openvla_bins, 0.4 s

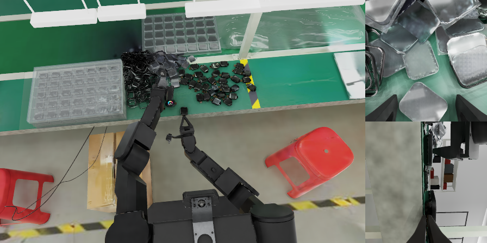R 9 -15 1263, -16 -91 38, 0 -38 -92, 2. L -91 -165 1316, 10 -26 96, 99 12 -7, 57. Camera 1165, -2 -38 -92

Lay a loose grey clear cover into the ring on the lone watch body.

128 128 128 128 128 128 0 128 128 128 128 128 129 124
